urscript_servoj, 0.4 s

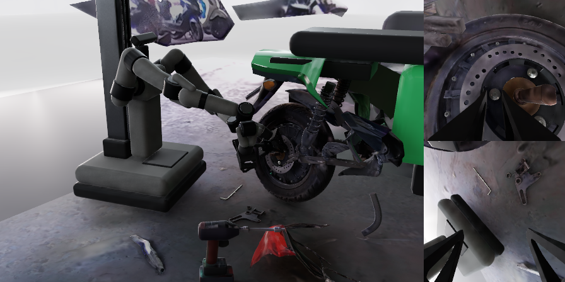R joints -68 17 -60 -39 25 62 -86, 498 -143 301, -29 53 -80, 47 -65 -60, 90. L joints -33 21 -53 -90 -79 47 -60, 616 114 273, 72 27 -64, -69 28 -66, 21. Camera 927 -1647 956, -33 88 -34, 94 35 0
servoj([-1.1939, 0.2881, -1.0445, -0.6826, 0.4442, 1.0891, -1.4979]) # right
rq_move(1) # right
servoj([-0.5750, 0.3601, -0.9230, -1.5781, -1.3711, 0.8236, -1.0485]) # left
rq_move(195) # left

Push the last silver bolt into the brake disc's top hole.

rq_move(0) # right
servoj([-0.5790, 0.3415, -0.9654, -1.5860, -1.3966, 0.8639, -1.0819]) # left
rq_move(208) # left
